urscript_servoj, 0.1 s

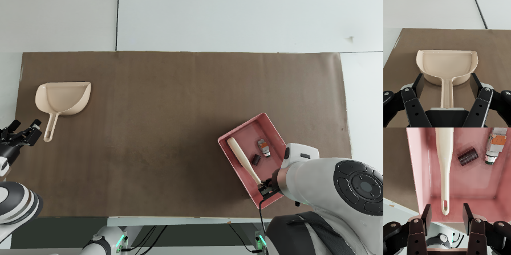R joints -12 -28 30 -135 11 99 -18, 341 -266 198, -17 -9 -98, 51 -86 -1, 45. L joints -63 -41 70 -153 -38 203 69, 550 596 174, 85 1 -53, 2 -100 2, 75. Camera 456 -1 756, 12 0 -99, -1 -100 0
servoj([-0.2159, -0.4939, 0.5249, -2.3510, 0.1901, 1.7319, -0.3223]) # right
rq_move(125) # right
servoj([-1.0941, -0.7097, 1.2219, -2.6648, -0.6549, 3.5419, 1.2057]) # left
rq_move(37) # left

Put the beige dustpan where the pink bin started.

servoj([-0.2022, -0.5300, 0.5179, -2.3684, 0.2003, 1.7288, -0.3324]) # right
rq_move(127) # right
servoj([-1.0908, -0.6906, 1.2191, -2.6592, -0.6659, 3.5233, 1.2030]) # left
rq_move(38) # left
